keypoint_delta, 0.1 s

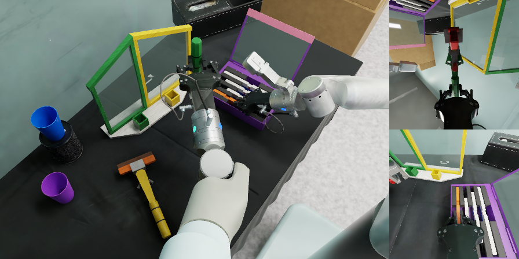R 132 798 578, -61 67 43, 58 1 81, 10. L 5 553 510, -13 -9 99, -99 0 -13, 22. Camera 840, 0 86 52, 100 0 0

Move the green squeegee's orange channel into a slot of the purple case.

R500501500505501506494500491 L500500500521500503478500497
